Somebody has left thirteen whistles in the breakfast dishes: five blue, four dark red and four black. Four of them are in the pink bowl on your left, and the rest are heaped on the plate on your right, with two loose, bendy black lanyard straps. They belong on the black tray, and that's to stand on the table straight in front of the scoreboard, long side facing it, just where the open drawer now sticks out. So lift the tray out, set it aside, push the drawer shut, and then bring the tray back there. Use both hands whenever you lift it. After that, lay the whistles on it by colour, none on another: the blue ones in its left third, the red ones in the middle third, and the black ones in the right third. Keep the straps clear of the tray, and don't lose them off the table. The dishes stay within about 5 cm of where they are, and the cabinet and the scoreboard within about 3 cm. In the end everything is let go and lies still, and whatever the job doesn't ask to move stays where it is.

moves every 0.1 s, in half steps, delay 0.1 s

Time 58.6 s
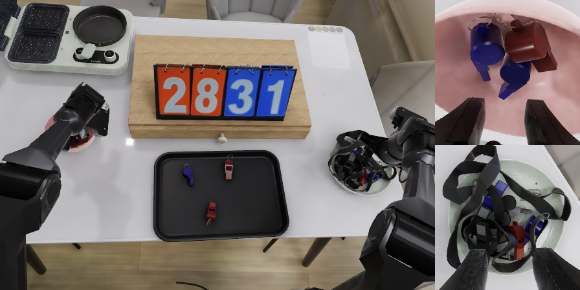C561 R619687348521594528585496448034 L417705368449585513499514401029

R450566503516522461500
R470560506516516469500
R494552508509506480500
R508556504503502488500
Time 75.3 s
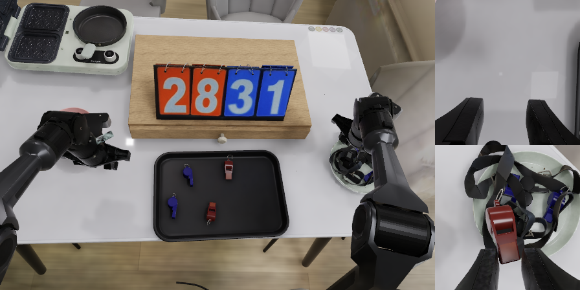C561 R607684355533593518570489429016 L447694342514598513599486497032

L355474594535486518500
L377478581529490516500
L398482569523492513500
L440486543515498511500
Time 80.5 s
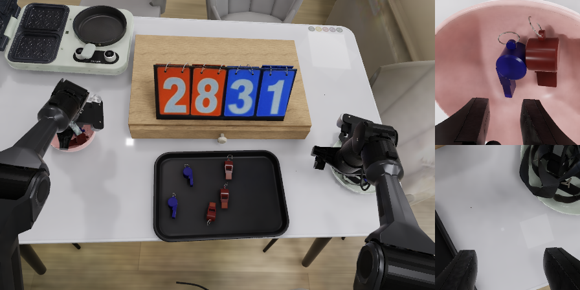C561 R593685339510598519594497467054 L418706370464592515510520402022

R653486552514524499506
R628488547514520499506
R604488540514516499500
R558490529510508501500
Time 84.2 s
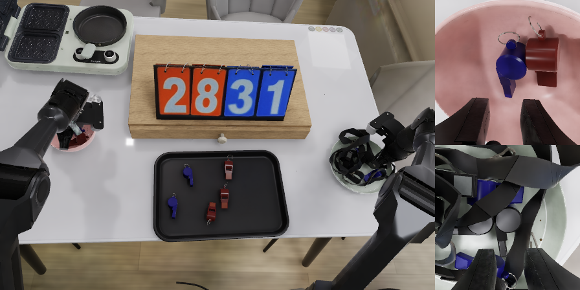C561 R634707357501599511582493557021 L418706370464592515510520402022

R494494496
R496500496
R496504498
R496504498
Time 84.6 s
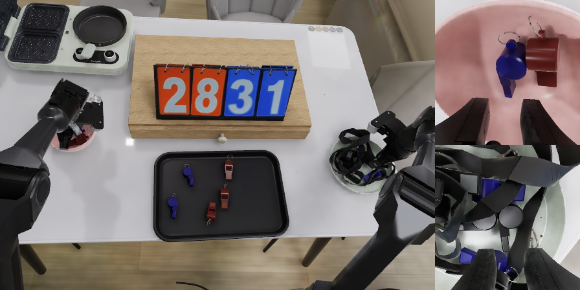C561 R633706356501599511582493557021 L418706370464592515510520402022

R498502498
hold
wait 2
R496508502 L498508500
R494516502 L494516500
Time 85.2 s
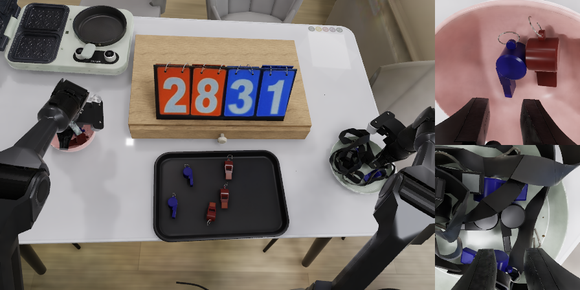C561 R633706356500599510582494557021 L418706370464592515510519402022

R496528506498500500500 L490526503
R500536508498502500500 L486536507
R503540510 L487540511
R504544508 L487542511
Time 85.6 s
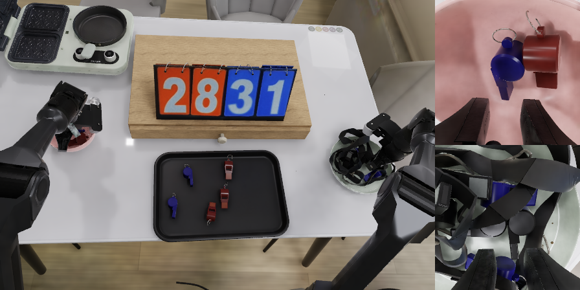C561 R631709356499600509581496558021 L416709369463592514510519402022

R504534506 L494530508
R504522504 L498518506
R504514504 L500510504
R504510504 L500508504
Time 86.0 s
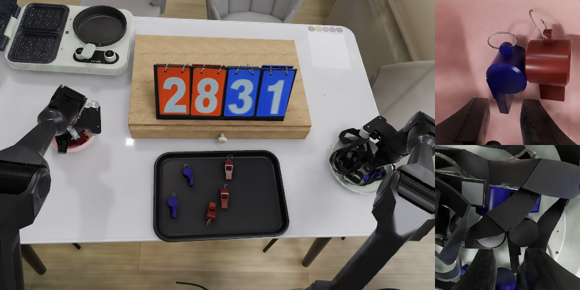C561 R631713356499600508581496558021 L415713370463592513510518402022

R504510502 L500508504
R504510502 L500508504
R502508502 L500506502
R502506502500502500479 L500504502502500498478
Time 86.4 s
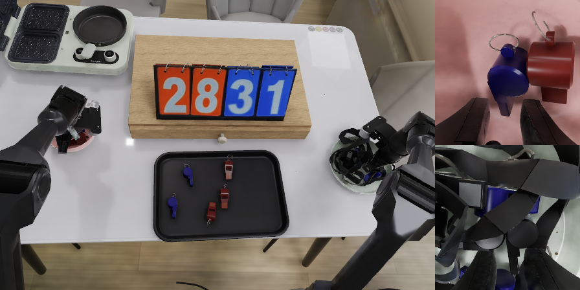C561 R632713356499600508582496558020 L415713370463592514510519402022

R502506502500500500479 L500502500502500498478
R502502500500500500494 L500502500500500500493
R500502500500500500494 L500500498500500500494
R502502500500500500494 L500500498500500500494
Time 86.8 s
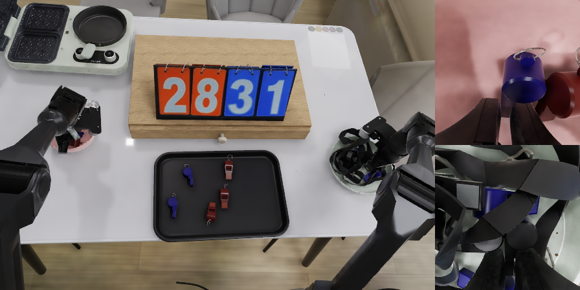C561 R632714357499600509582496557006 L415713371464592515510520402007

L500500500500500500494
L500500498
L500500498
R500492498 L504492498
R500484498 L506486496
R502466496 L514466493
R506446494502500498494 L523446491
R504418492510500495494 L535420486
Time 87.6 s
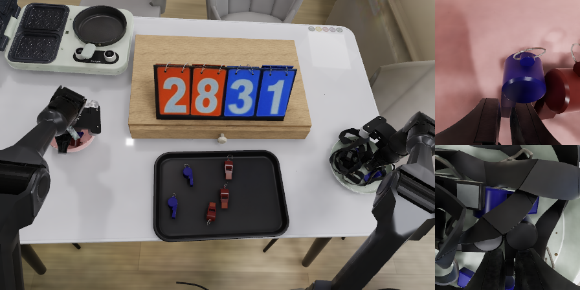C561 R632713357499600508582496557006 L414712370463592515511520403007

R503396490519500489494 L549406485504500498494
R483396489519522491494 L549418485511482485494
R463412486516542497494 L543438484516462473494
R443428487514562503494 L535458480516444461494
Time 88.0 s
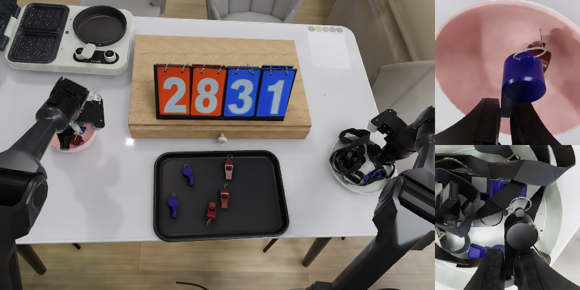C561 R631700355504599515585489552006 L420701367465593515517521404007

R431436488514572507494 L531468478518438455494
R427434488514576507494 L527470475519434453494
R429432488514576507494 L525474473517432453494
R441440489514566507494 L529476476519432453494
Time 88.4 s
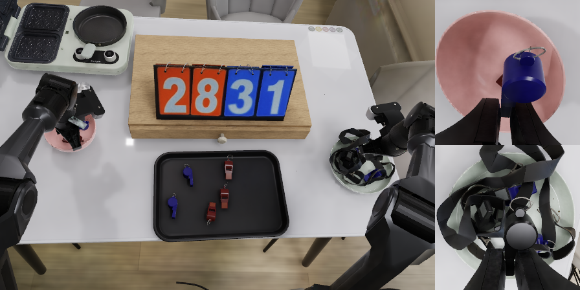C561 R620690353507598518598490514006 L424696363481597513553521418007

R449450487510558507494 L531476478521434451494
R470470490506536502494 L531476480521434451494
R488484493502518500494 L531476484521434451494
R500494496 L531478490518444457494
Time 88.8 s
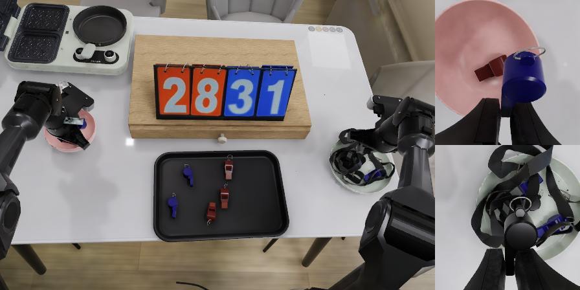C561 R612682351510597520599493485006 L426692358497598518584512447007

R502496498 L528480494518454463494
R502496498 L522486503513472475494
R504496498 L516490509509486484494
R502496498 L513494515507494490494
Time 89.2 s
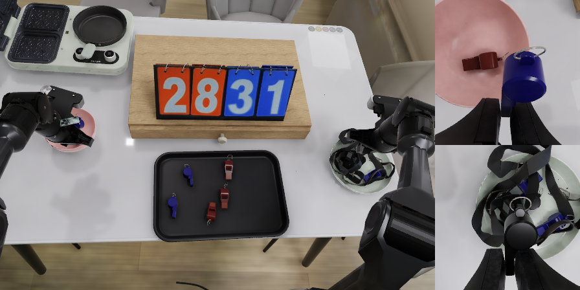C561 R612682351510597520598493484006 L428690355506597524595502469007

L513496515506498492494
L513496513506498494494
L513494513506498494494
L511496511504500494494
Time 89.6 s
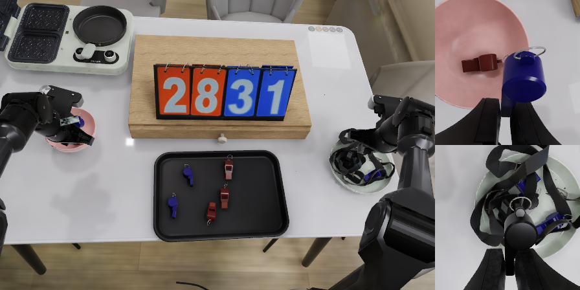C561 R612682351511597520598492484006 L429690356507596525596501470007

L508496508
L506498506
L502498504
L500498504
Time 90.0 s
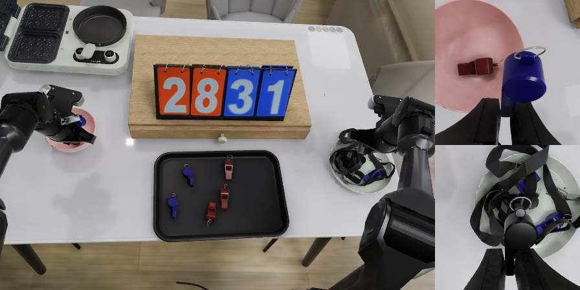C561 R612682351511597520598492484006 L430689356509596526596499471007

hold
hold
hold
hold
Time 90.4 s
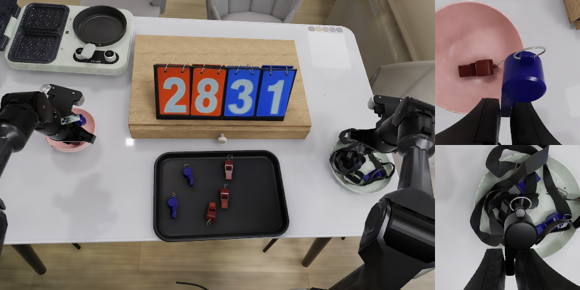C561 R612682351511597520598492484006 L430689357509596527596499471007

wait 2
R470508496496494502494
R440516493494490502494
R395528486490482503494
R365536485486476503494
R345540484486472505494
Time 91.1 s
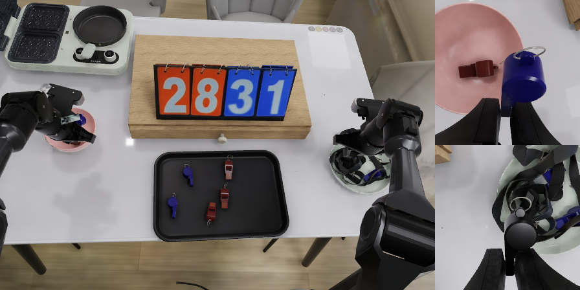C561 R600685349509598516599493491006 L430689357509596527596499471007

R337544483484470505494
R333544481484470505494
R333544481484470503494
R339548479482472503494
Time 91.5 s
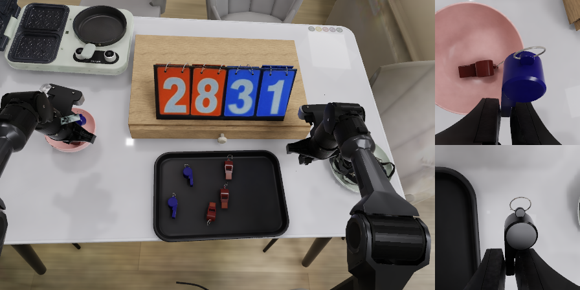C561 R572690346504600509599495510006 L430689357509596527596499471007

R345554476478472503494
R381566477480480503494
R411570485484486501494
R450576493488494501494
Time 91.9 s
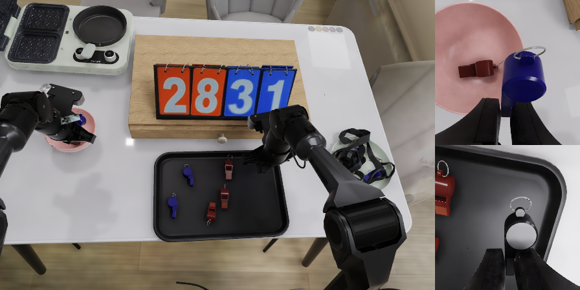C561 R548699343502600501597498526006 L430689357509596527596499471007

R476582497492498502494
R492572496494500500494
R496560492
R496536494494502500514
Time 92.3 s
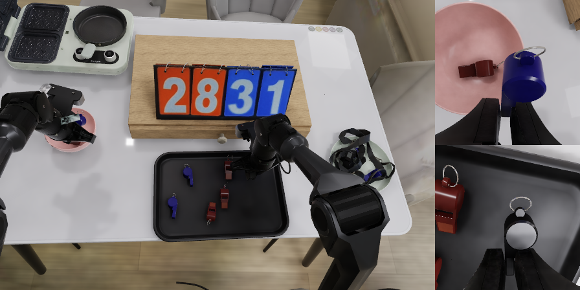C561 R544710343502600499596499527006 L430689357509596527596499471007

R498520494496500500512
R498512492496500500508
R498508492
R499480490
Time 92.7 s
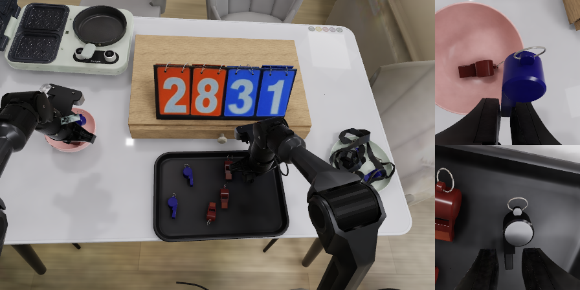C561 R544712343502600498596499527017 L430689357509596527596499471007

R498452492498500502500
R512426495502502502500
R524408499506506502500
R572424504510520501510
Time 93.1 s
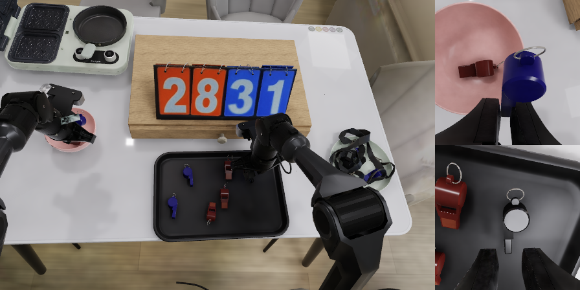C561 R544705342501600500596499526017 L430689357509596527596499471007

R616444508514534501510
R652460510516544499513
R666470509516546497509
R670472511518544497513
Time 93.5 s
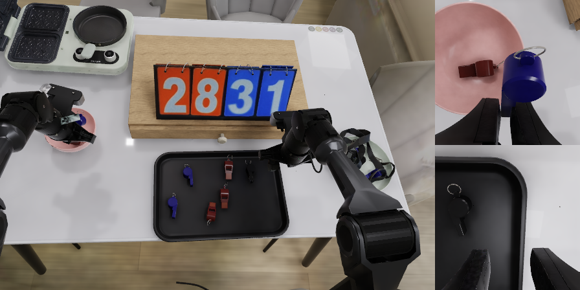C561 R563694344502600507600498506033 L430689357509596527596499471007

R671470515518544497509
R671468515520544497513
R669464517520544497509
R663458525524542497512
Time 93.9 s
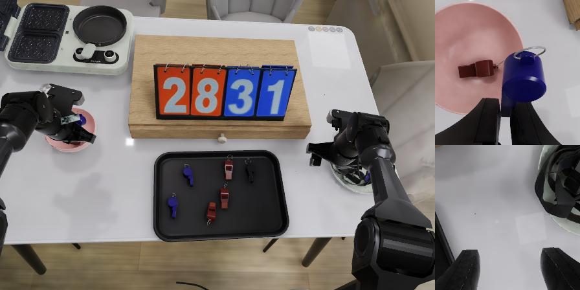C561 R592690344507599515597496478050 L430689357509596527596499471007

R661458527524542497509
R635470525520534497508
R611478522516528497505
R567486520512516499500
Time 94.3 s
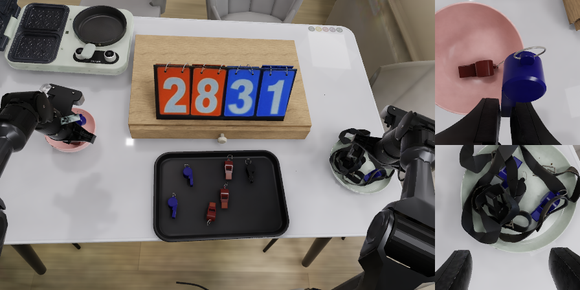C561 R616684346513597522589498455063 L430689357509596527596499471007

R535492518510506499500
R515494517508502498500
R511494517506500498500
R511494515506500498500
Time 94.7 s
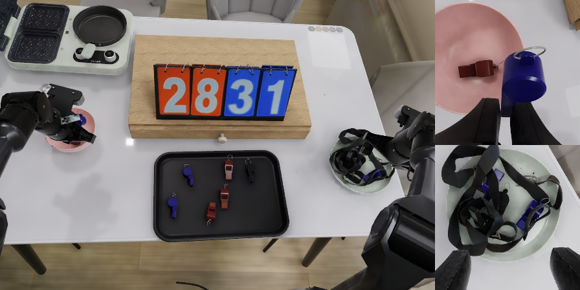C561 R621684346514596523587499451064 L430689357509596527596499471007

R511494515506500498500
R509494513
R506494508
R504496504
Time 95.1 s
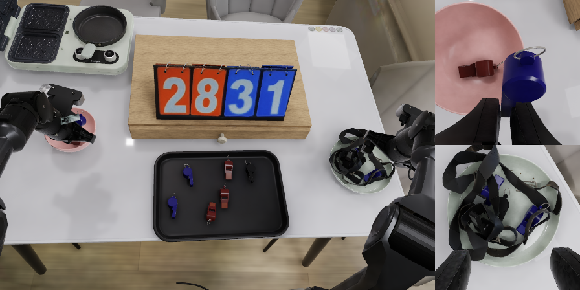C561 R622683348514596525587500451064 L430689357509596527596499471007

hold
hold
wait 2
R496504500496488498509 L523504483494498500494
R494508502492476494509 L544508468490498497494
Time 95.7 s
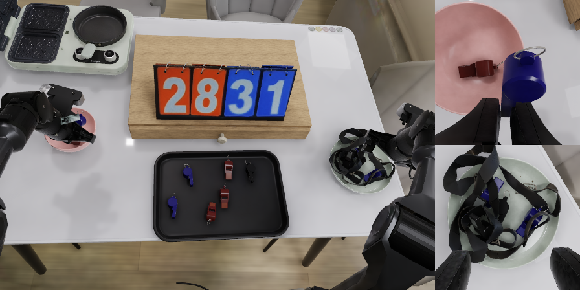C561 R622683348514596526587500452067 L430689357509596527596499471007

R490514501485456489500 L577514440480498495494
R486518501479442485500 L603518417474500493494
R482522499475430483500 L620518400470498492494
R480524497471424480500 L626518393466498492494
